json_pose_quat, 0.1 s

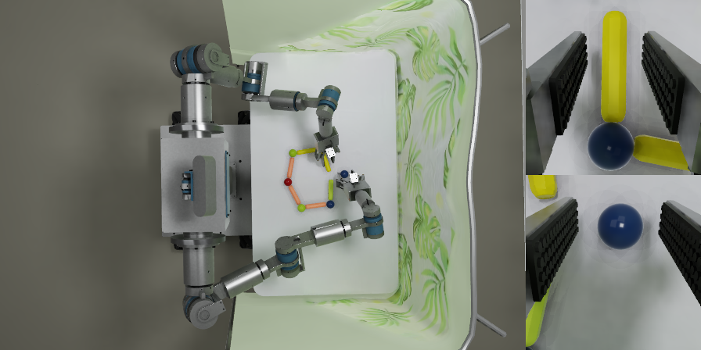R 542 23 58, -5 34 -94, 99 16 0, 48. L 470 76 57, 16 -44 -88, -94 -35 0, 33. Camera 163 26 1991, 2 0 -100, 100 -2 2
{"right": {"position": [0.542, 0.023, 0.058], "rotation": [0.131, -0.639, -0.749, -0.114], "gripper": 0.048}, "left": {"position": [0.470, 0.076, 0.057], "rotation": [0.138, 0.797, -0.554, 0.197], "gripper": 0.033}}

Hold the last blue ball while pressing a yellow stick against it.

{"right": {"position": [0.543, 0.023, 0.054], "rotation": [0.132, -0.640, -0.748, -0.115]}, "left": {"position": [0.469, 0.080, 0.052], "rotation": [0.138, 0.797, -0.554, 0.196], "gripper": 0.035}}
